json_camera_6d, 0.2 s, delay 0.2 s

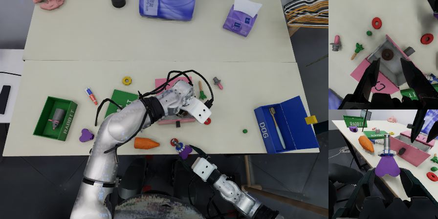R 80 155 636, -65 -51 56, 66 -74 10, 51. L 74 2 641, 15 34 93, -65 75 -17, 45. Camera 691, 3 -27 -96
{"right": {"position": [0.080, 0.155, 0.636], "rotation": [-0.361, -0.436, -0.825, 0.665, -0.740, 0.100], "gripper": 0.051}, "left": {"position": [0.074, 0.002, 0.641], "rotation": [0.750, 0.576, -0.326, -0.645, 0.746, -0.167], "gripper": 0.045}}

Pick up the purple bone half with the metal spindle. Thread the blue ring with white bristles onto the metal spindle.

{"right": {"position": [0.080, 0.155, 0.636], "rotation": [-0.360, -0.435, -0.825, 0.664, -0.741, 0.100], "gripper": 0.010}, "left": {"position": [0.072, -0.008, 0.649], "rotation": [0.765, 0.588, -0.261, -0.636, 0.755, -0.163], "gripper": 0.044}}
